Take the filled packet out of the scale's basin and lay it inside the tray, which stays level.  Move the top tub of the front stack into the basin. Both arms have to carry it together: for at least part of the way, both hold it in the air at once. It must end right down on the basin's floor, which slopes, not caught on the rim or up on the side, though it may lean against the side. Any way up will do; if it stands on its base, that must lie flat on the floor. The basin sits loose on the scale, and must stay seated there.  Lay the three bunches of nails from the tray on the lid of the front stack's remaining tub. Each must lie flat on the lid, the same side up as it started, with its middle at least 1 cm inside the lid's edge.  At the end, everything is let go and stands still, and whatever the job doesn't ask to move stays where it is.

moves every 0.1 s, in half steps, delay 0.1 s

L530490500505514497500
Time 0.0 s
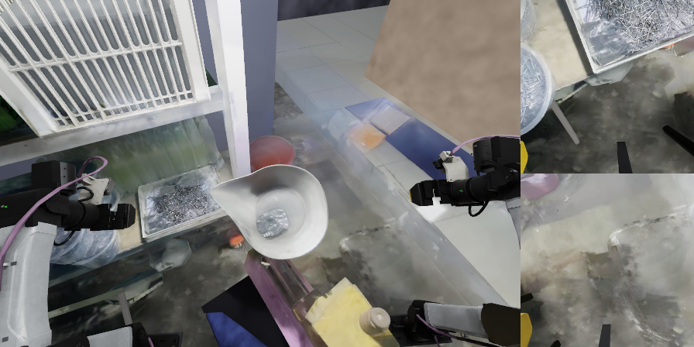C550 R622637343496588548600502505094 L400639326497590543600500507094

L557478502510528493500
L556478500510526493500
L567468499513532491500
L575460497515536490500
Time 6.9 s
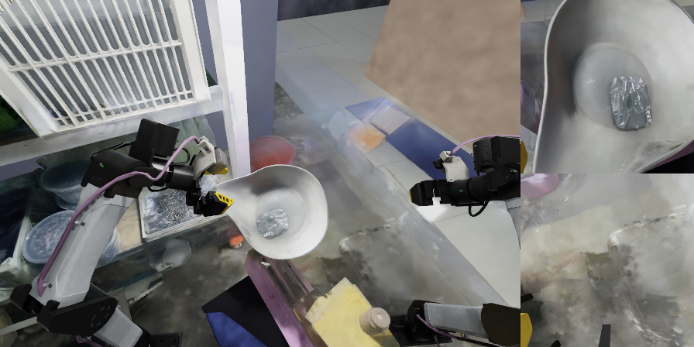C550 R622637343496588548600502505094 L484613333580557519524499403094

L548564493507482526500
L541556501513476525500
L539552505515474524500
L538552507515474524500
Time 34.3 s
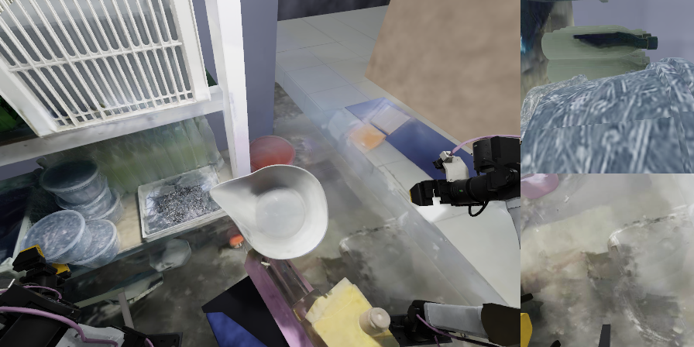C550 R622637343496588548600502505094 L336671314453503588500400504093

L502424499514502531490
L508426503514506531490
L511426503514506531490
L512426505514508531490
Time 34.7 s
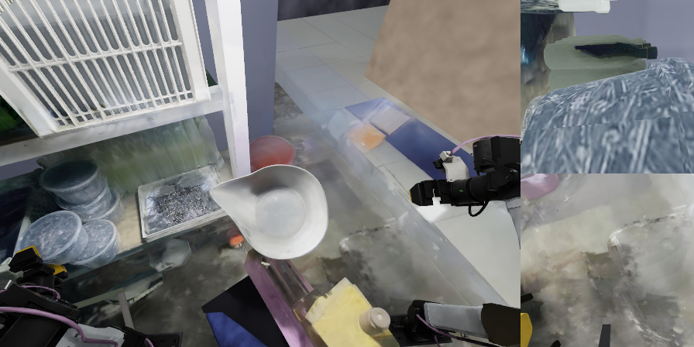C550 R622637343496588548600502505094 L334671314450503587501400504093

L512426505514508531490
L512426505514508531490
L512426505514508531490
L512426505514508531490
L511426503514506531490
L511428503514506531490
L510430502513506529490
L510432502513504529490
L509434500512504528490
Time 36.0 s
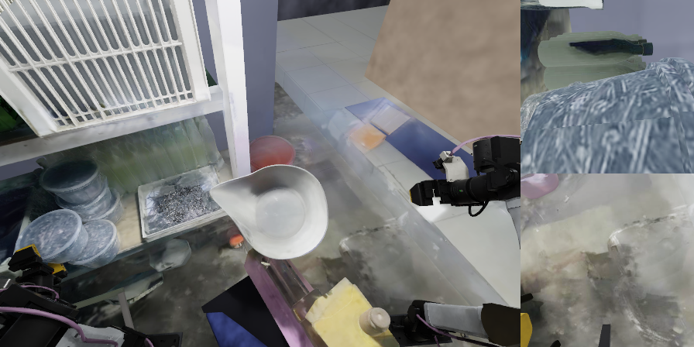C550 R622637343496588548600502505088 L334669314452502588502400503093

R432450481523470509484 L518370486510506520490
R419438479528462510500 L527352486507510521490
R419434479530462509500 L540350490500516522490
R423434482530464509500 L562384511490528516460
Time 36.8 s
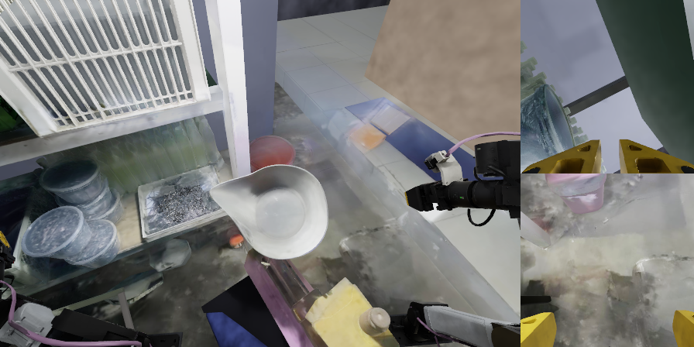C550 R606627338477578558595505530066 L345617310465475590542410491000

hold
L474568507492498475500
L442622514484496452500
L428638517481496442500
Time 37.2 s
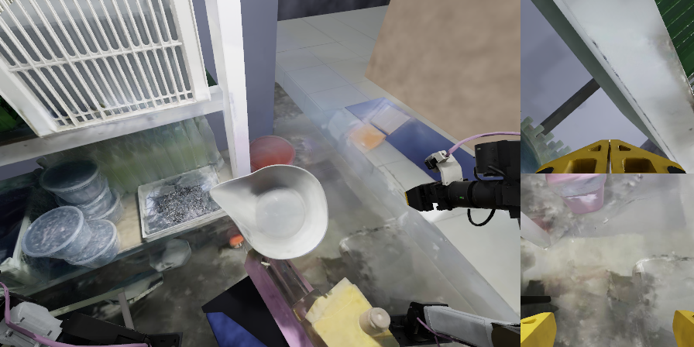C550 R606627338477578558595505530066 L355600308475460588564425483000

L426640518480496440500
L426640518480496440500
L425640516480494440540
L423640517482494439540
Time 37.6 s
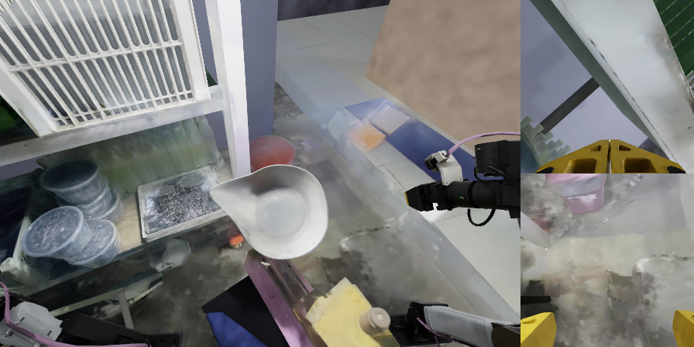C550 R606627338477578558595505530066 L355600308476460588564425483007

L423640517482494439540
L425640516483494441540
L425640516483494441540
L423640517483494441529
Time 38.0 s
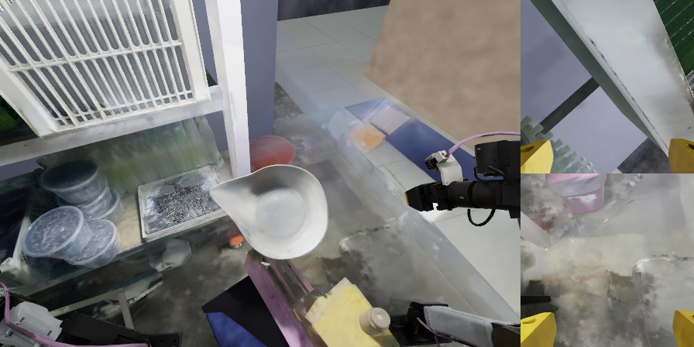C550 R606627338477578558595505530066 L355599308476460588564425483073

L423642517480494440513
L423642517482494439505
L422642518482494439500
L423642517482494439500
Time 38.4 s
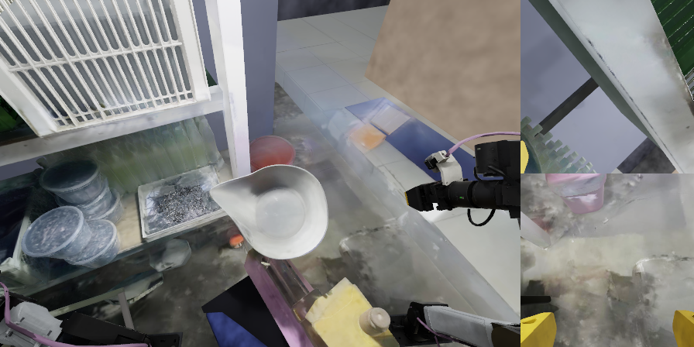C550 R606627338477578558595505530066 L355599308476459588565426483093

L423642517480494440500
L422642518480494440500
L422642518482494439500
L500500500500500500500
hold
L492512502
L454566511491496471500
L409606520487496448500
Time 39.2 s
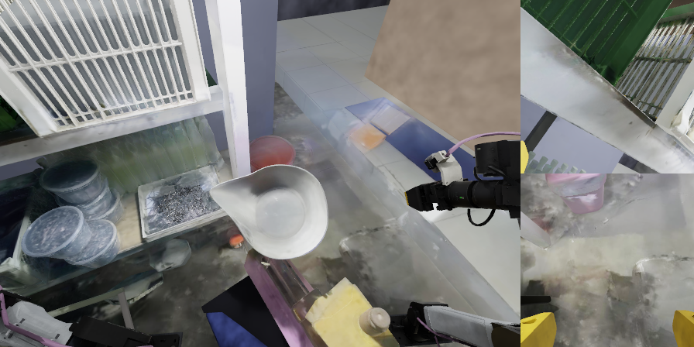C550 R606627338477578558595505530066 L368585305490449585581446477093

L391618525484494439500
L390618526483494437500
L390618526483494437500
L390618526483494437500
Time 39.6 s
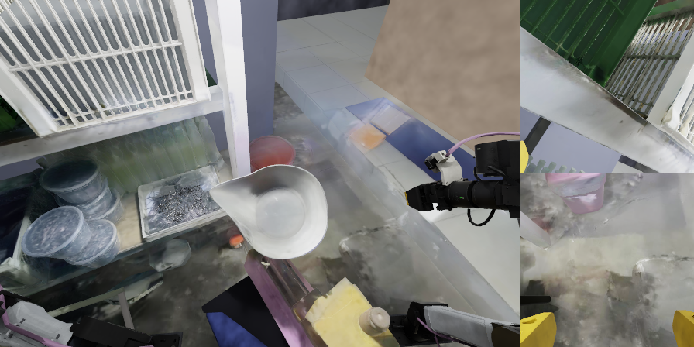C550 R606627338477578558595505530066 L369584305492448585582448476093

L390618526483494437500
L390618526483494437500
L390618526483494437500
L390618526483494437500
L398614524484494439500
L414598520485494445500
L435574514488496455500
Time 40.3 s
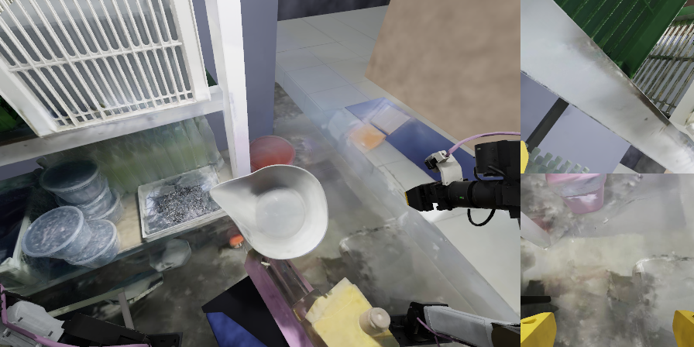C550 R606627338477578558595505530066 L362591306486451586577440478093

L448558509490496463500
L453556509491498462500
L453556509491498462500
L453556509491498462500
L453556509491498462500
L453556509491498462500
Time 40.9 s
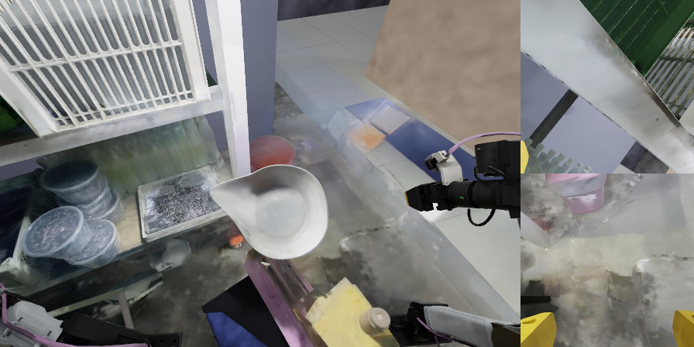C550 R606627338477578558595505530066 L361593307484453587575437480093

L455552510490498464500
L462542509493498470500
L469532505494498476500
L473526505496498479500
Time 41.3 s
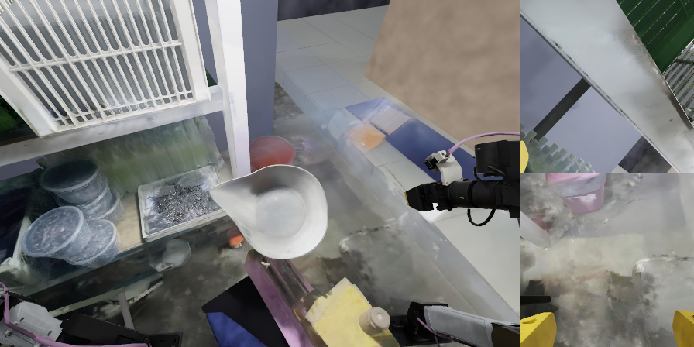C550 R606627338477578558595505530066 L358596307481456588571432481093

L473526505494498480500
L475524504495498482500
L475524504495498482500
L475524504495498482500
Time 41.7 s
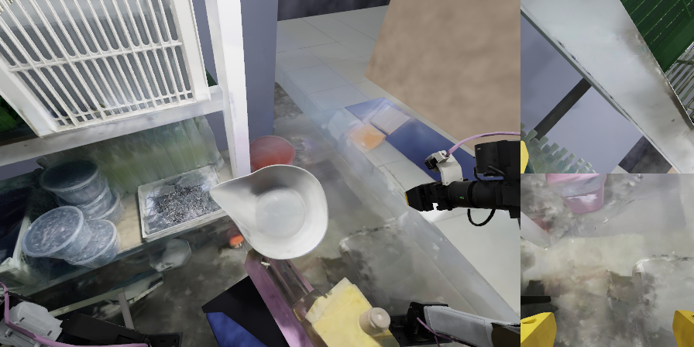C550 R606627338477578558595505530066 L358596307480456588570431481093

L475524504495498482500
L476524506495498482500
L476524506497498481500
L475524504497498481500
L467552501493496470500
L458580497488494459500
L456590494488494455500
L456596494484494452500
L461600493484496452500
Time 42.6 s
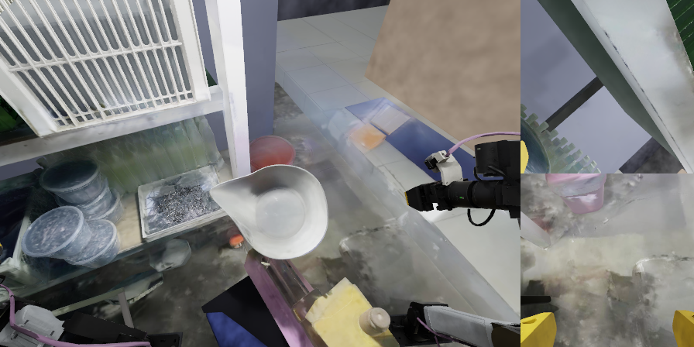C550 R606627338477578558595505530066 L354604306473461588562423485093

L466596495485496454500
L466602495484496452500
L468606494483498450500
L470600495483498455500
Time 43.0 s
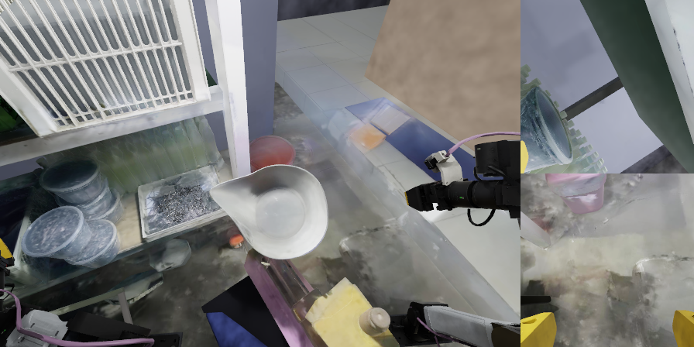C550 R606627338477578558595505530066 L350616305464471589549413492093

L470606495484498452500
L472610494484498452500
L475606495485498454500
L474612493484498452500
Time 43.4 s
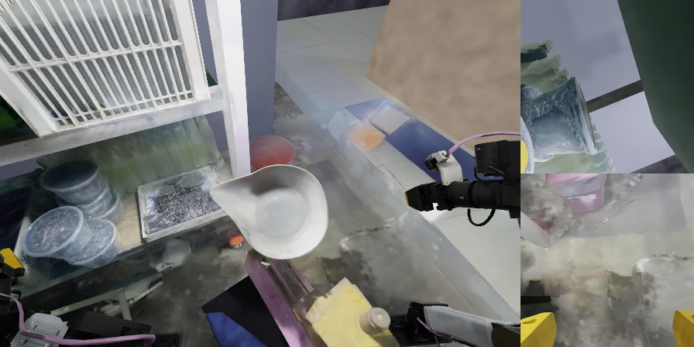C550 R606627338477578558595505530066 L345629303457484589532405499093

L472618494485500449500
L477612494487500453500
L481618499489502454500
L486618503491502457500
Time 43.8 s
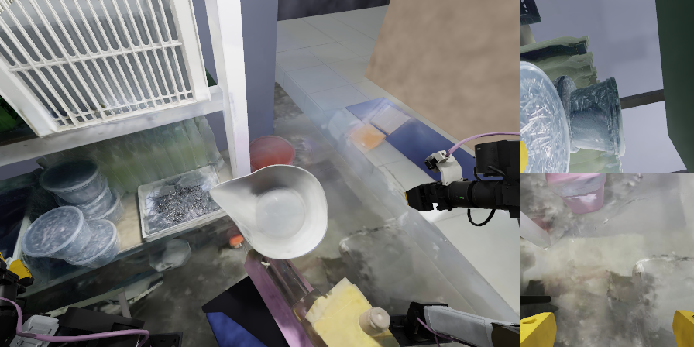C550 R606627338477578558595505530066 L341640301453495588517402504093

L488610504493502461500
L492604506498504465500
L496590509501504472500
L498578510502504478500
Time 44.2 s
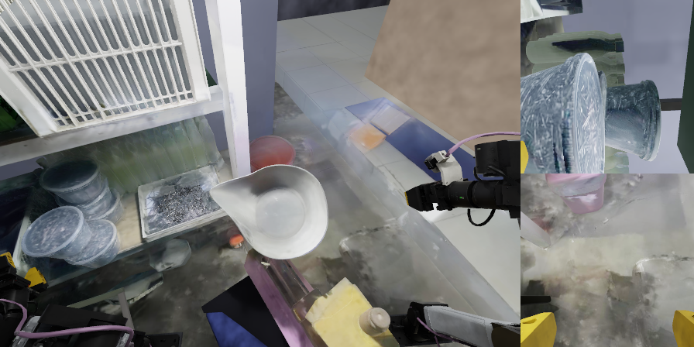C550 R606627338477578558595505530066 L338657302453506588500400507093

L498560510502504483500
L500542509503504489500
L502536512504504491500
L505534513503506489500
